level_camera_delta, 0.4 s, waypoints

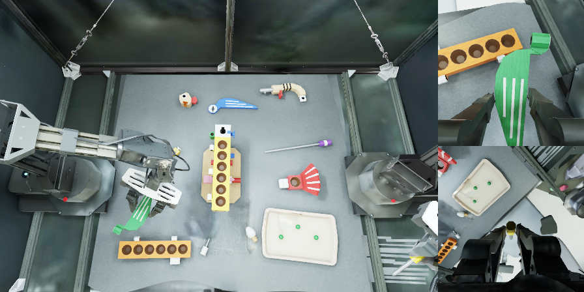R 353 488 -40, -13 97 -23, 67 -8 -74, 12. L -213 718 54, -40 80 -45, -90 -23 38, 37. Camera 828, 0 95 32, 100 0 0

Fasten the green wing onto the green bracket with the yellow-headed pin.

R455485487491536486488 L501492505490464519463
